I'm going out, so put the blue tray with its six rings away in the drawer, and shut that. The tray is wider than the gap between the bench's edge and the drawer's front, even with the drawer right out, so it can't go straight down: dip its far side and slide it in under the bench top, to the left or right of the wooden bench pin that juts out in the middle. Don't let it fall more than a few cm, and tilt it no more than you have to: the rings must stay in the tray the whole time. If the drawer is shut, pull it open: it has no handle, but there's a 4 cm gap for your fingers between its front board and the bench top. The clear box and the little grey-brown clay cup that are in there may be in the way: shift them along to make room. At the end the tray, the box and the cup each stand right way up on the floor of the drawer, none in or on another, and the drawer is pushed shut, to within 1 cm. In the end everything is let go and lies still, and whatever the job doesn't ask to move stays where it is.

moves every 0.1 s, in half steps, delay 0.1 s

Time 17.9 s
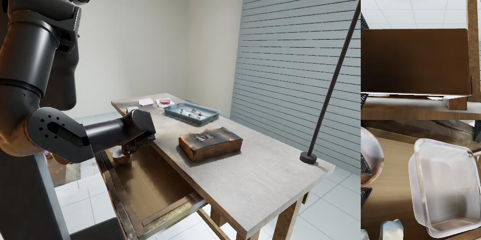C522 R438617443456571555584511554016e426541338 L382623487583521552517402512073e309532474

R499512506 L493504495
R497510507 L493504495
R499506504 L493504495
R501502504 L493504495
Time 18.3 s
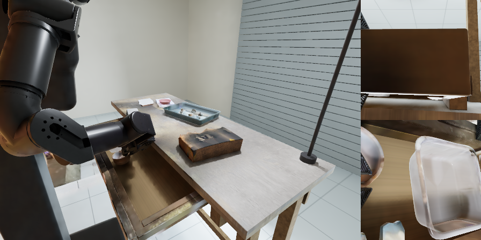C522 R437619444456571555584511554016e425542339 L382623487583521552517402512073e309532474

L493504495
L493504495
L493504495
L493504495
L493504495
L493504495
L493504495
R500500500500500498517 L493504495
R500500500500500500517 L493504495
R498500500500500500514 L493504495
